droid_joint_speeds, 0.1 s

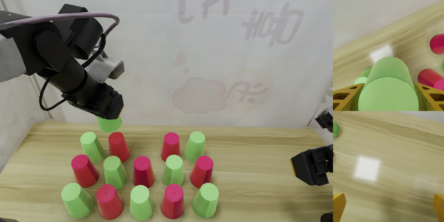R joints 13 27 44 -72 1 1, 134 -281 172, 56 12 -82, 21 -98 0, 91. L joints -26 76 70 -59 1 2, 277 174 198, 38 -20 -90, -47 -88 0, 48. Camera -84 56 544, 70 -6 -71, -6 -100 2

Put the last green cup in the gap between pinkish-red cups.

[0.00, 0.00, 0.00, 0.00, 0.00, 0.00, 0.04, -0.39, 0.26, 0.17, 0.07, 0.03, 0.06, 0.60]
